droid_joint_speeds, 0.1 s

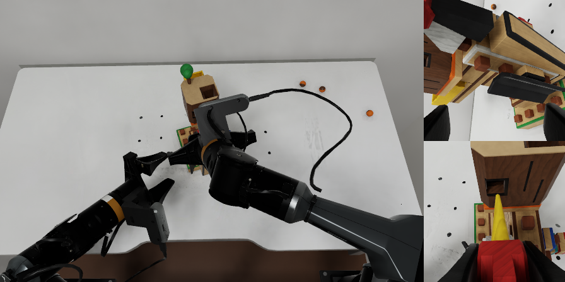R joints 63 96 -84 -41 53 63, 296 18 274, 69 20 -69, 26 -96 -2, 26. L joints -32 61 -19 29 -17 41, 245 107 211, 69 -61 -38, -54 -8 -84, 65. Camera -1 4 850, 44 0 -90, -2 -100 -1

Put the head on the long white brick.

[0.00, 0.00, 0.00, 0.00, 0.00, 0.00, 1.00, 0.00, 0.00, 0.00, 0.00, 0.00, 0.00, 0.35]
